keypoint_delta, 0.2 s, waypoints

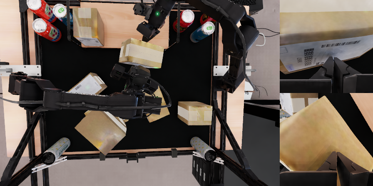R 55 604 157, -42 65 -64, 43 76 49, 0. L 32 608 53, 19 69 70, 89 19 -42, 0. Camera 751, 7 99 -8, 100 -7 0

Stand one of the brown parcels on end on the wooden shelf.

R494500522478474496467476499 L492499517477484522484471525
